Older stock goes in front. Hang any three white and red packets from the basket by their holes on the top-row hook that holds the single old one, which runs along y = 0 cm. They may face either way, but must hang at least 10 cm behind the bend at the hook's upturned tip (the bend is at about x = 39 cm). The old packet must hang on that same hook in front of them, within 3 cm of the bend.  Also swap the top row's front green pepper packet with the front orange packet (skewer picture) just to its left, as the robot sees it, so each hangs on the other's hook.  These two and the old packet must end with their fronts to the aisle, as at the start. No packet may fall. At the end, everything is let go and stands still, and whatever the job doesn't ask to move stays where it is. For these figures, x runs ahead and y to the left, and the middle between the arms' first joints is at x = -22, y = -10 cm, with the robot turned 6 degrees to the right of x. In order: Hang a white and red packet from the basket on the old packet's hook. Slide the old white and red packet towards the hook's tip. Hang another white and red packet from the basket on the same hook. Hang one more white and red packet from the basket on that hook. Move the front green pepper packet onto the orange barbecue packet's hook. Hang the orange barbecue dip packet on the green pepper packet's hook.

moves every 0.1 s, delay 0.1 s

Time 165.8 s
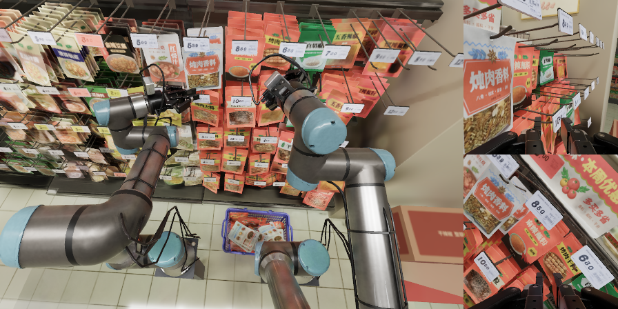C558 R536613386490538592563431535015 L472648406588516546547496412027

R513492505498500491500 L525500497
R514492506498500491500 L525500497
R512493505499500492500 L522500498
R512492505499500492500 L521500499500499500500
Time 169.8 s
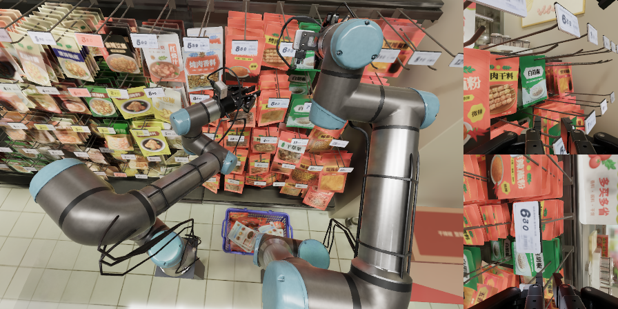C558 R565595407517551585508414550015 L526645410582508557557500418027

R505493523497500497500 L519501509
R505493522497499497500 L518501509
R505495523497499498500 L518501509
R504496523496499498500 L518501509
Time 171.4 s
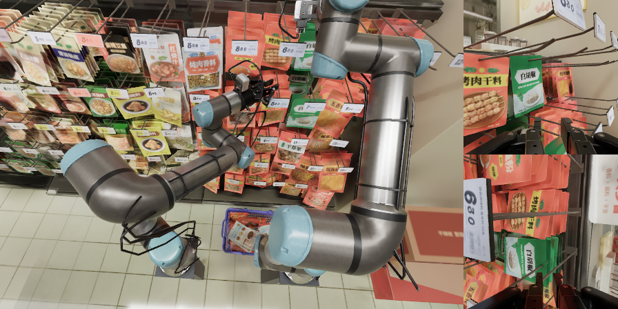C558 R569595430520561577502422562015 L543644418582508557557500418027

R504507523494500498500 L519502509
R503507522495500499500 L518502509
R503508522494500499500 L514502507
R503509522494500499500 L509502505
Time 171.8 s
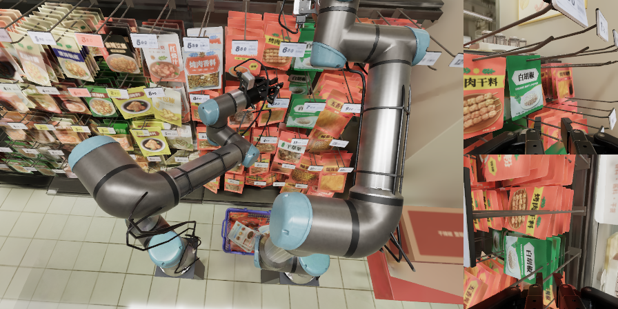C558 R570597435520565573502425566015 L547644420582508557557500418027

R504510521493501499500 L506503503
R504511521493501499500 L503503502
R504511521493501499500 L502503502
R504512521493501499500 L501503502
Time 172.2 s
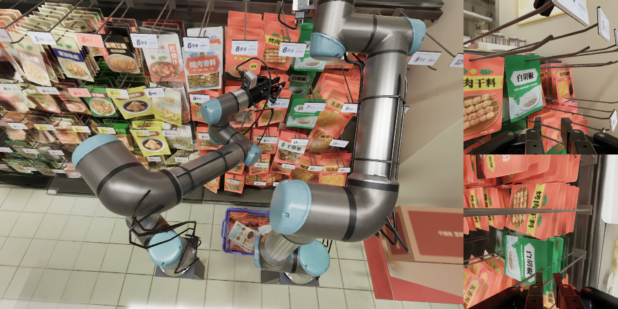C558 R571600440521569569501429570015 L548644420582508557557500418027

R504512521493501499500 L501503501
R503509517494500500500 L501502501
R503510516494501500500
R504511516494501500500
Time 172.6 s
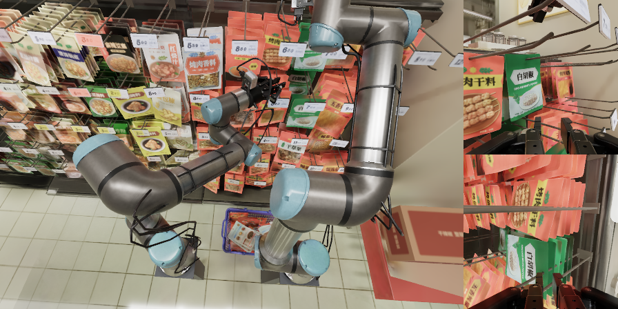C558 R572602445522573565502433574015 L549645420582508557557500418027

R504513516493501500500
R505514517492501500500
R504514516492501501500
R504514515493502501500
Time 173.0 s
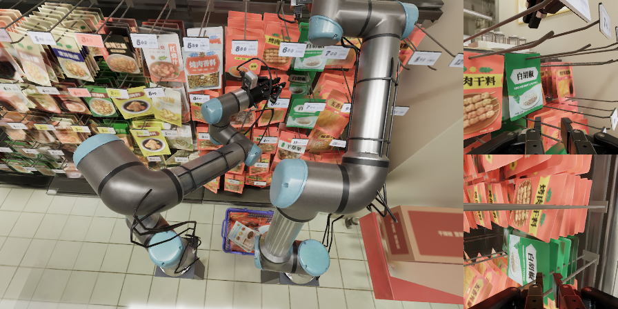C558 R573605448522576561502437577015 L549645421582509557557500418027

R504512513494502501500
R504511512494502501500
R504510511495501500500
R503509510495501500500
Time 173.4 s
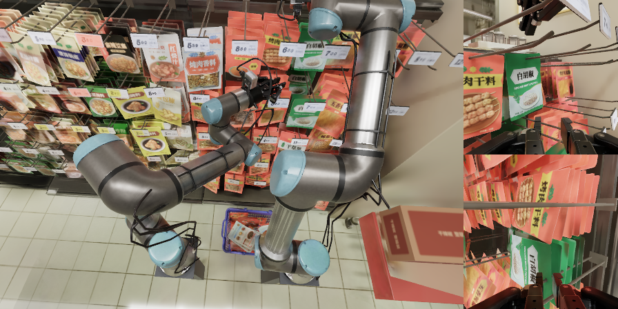C558 R574609452523580556504442581015 L549645421582509557557500418027

R503509509495501500500
R503508508496501500500
R502507507496501500500
R502506507497501501500
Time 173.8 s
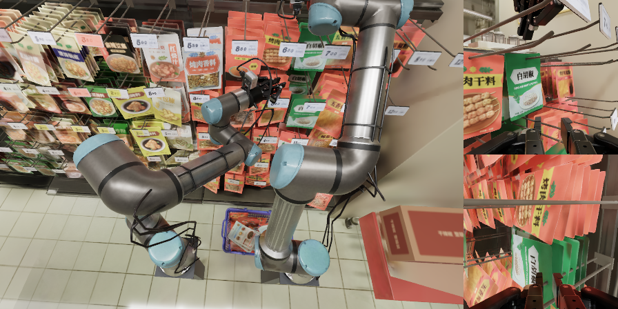C558 R575611454523582553505445583015 L549645421582509557557500418027

R501506506497501501500
R501505506
R501505505497500500500
R501504505
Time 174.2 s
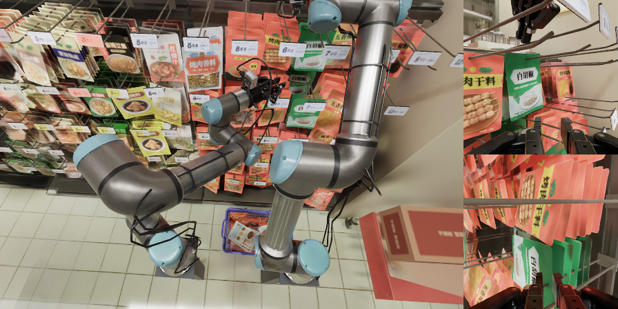C558 R575612455523583551506447585015 L549645420582508557557500418027

R502504504
R502503504498500500500
R501503503
R501503503
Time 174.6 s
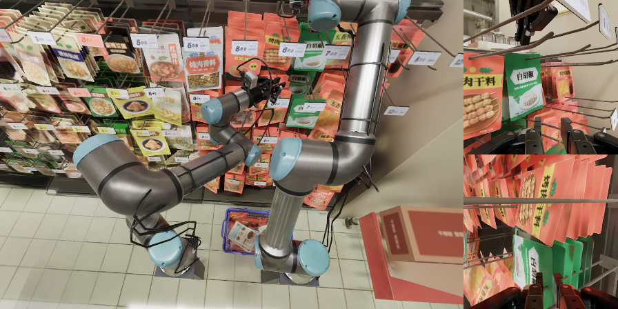C558 R575613456523584549505449586015 L549645420582508557557500418027

R501503503498501500500
R501503503
R502503503
R501502503
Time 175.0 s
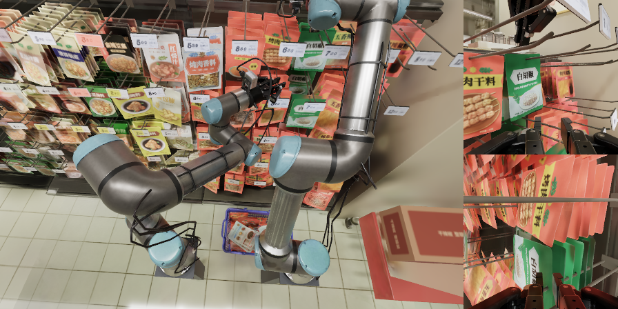C558 R575614457523585548506450586015 L549645420582508557557500418027

R501502503498500500500
R501502503
R501503503
R501502503
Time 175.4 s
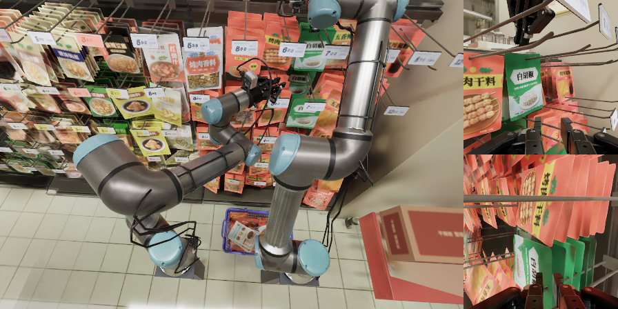C558 R576614458523585547506451587015 L549645420582508557557500418027

R501502502
hold
hold
hold
